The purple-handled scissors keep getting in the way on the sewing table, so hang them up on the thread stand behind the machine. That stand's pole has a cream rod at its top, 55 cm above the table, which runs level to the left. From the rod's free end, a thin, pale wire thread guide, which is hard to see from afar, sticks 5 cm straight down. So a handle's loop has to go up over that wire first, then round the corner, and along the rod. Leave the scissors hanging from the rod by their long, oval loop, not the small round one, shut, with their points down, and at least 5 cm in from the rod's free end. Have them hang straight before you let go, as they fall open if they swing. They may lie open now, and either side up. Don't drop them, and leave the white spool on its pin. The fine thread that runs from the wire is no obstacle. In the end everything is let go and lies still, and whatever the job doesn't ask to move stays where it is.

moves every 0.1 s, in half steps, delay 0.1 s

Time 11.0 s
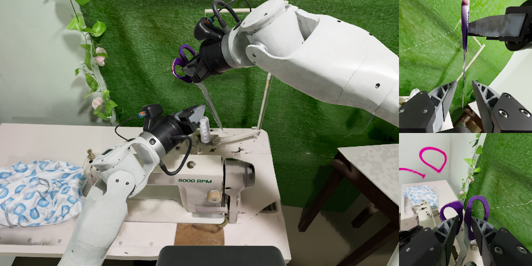C548 R492596390437558553552481583023e586565299 L501616377564500577563443448028e426665277

L529496535500500498490
L529494535502498498494
L522496526502498498495
L517498515
L507498507500500498484
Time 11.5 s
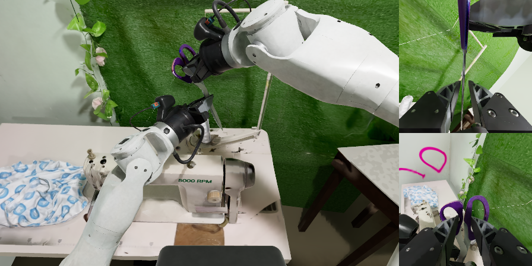C548 R492596390437558553552481583023e586565299 L507616384563498578563443448016e431664283

L502498502500500498485
hold
hold
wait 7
R502502500500500500514
R502502500500500500513
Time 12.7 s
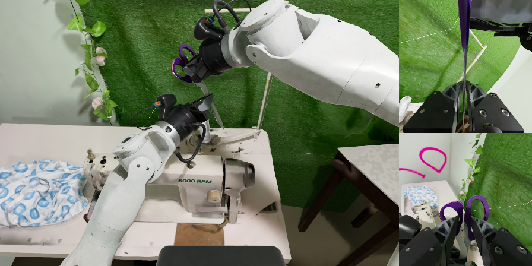C548 R492596390437557553552481583024e586565299 L508616385563497578563442448004e432664284

R500502500500500500510
hold
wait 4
R509492493
R517484487
R540464473
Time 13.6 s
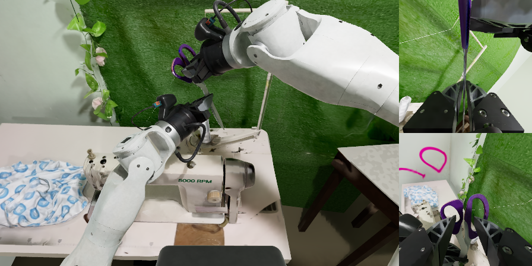C548 R493596389437558553552481583034e588565298 L508616385563497578562442448004e432664284

R558450461
R579444467503502506500 L504508520500492500497
R588448476505504512500e562502437 L509518541498484500497
R605458489504506518500e567518440 L521530562496474498497
R613456496506506521500 L526530576498466496497
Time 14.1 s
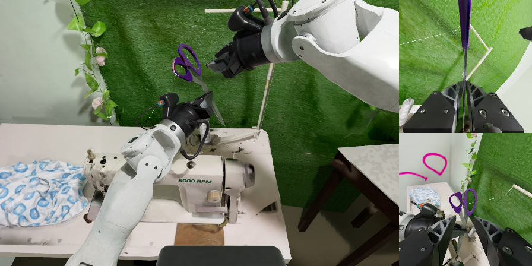C548 R510586381435554553554483583034e600565287 L508618392555497584567441454004e437664286

R624470511506508525500 L537526578496466496497
R627478519506508529500 L539520578496464498497
R628484523503508530500 L539514578496464498497
R630486523504508528500 L542516576496464496497e601466539
R621488522504508526500 L540508570498466498497e597458537
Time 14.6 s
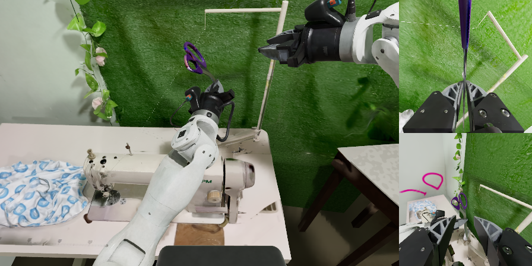C548 R540579384427535559560492580034e613576276 L514623413522498598576437482004e457661295

R611488522504508524500 L541506560496470498497
R585494515502506518500 L530498547498478498497
R563496511501506512500 L525498534498484500497
R532498505499502506500 L512498519498492502497
R512498501 L505496506
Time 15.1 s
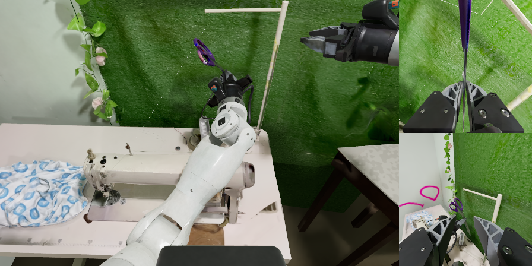C548 R561577388425522563564500577034e618583272 L521624425500499600576435500004e475650302

R502500500
hold
hold
L499492512
L500484522
L503466532
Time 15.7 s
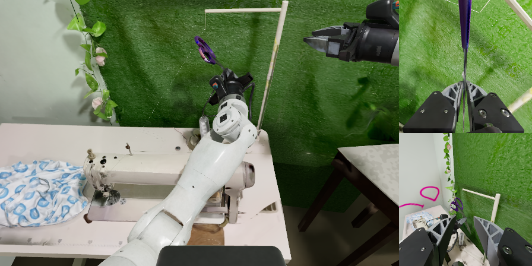C548 R562577388425521563564500577034e618583272 L521624427499500600577436500004e476649304

L505458537
L504448526500502500497e497456534
L503444514e491462529
L499438506
L500442500
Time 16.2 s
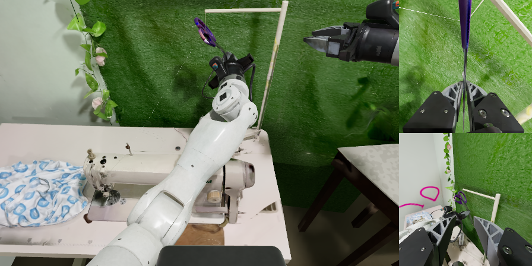C548 R562577388425521563564500577034e618583272 L522612434500501600576435500004e477638311

L502450498
L502450498
L514468499501500506497
L522484500501500510497e501472514
L524504502502500520497e493478513
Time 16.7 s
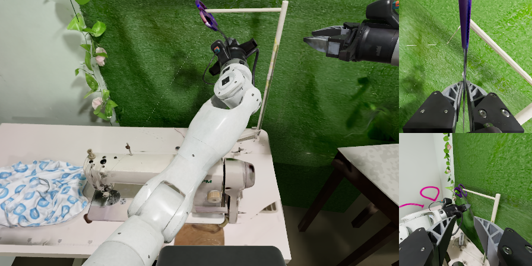C548 R562577388425521563564500577034e618583272 L523602434500500600578437500004e477633313

L514508505505498531497
L503518506505498537497
L499518508507498539497
L497520510507498539497
L499522508507498539497
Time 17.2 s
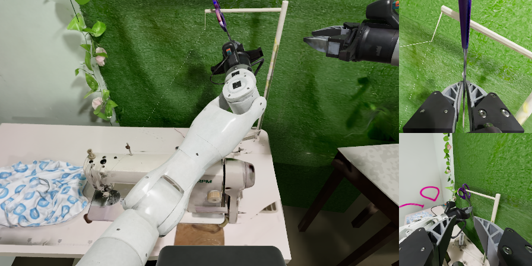C548 R562577388425521563564500577034e618583272 L525606435499496600592462499004e475630316

L497520508507498539497
L497520508505498539497
L497518508505498535497
L499518508505498531497
L499516506502498518497
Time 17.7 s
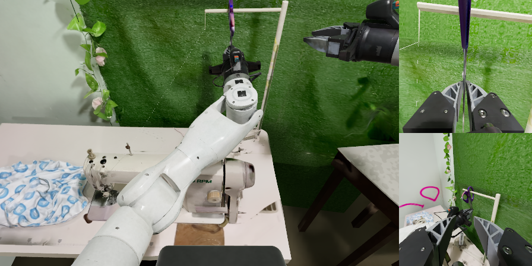C548 R562577388425521563564500577034e618583272 L524611437500491600600494500004e472629317

L501514506501500508497
L503510506
L504510504
L506506503
L506506503
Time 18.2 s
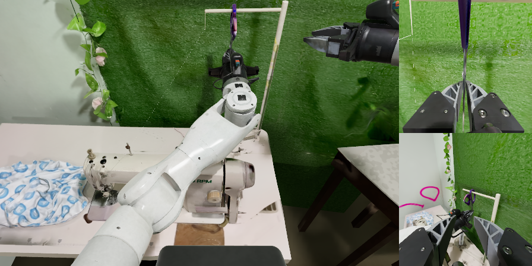C548 R562577388425521563564500577034e618583272 L524614439500490600600499500004e473629317

L504502500
hold
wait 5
L502502500500500500527
L502502500500500500527
L500500500500500500518
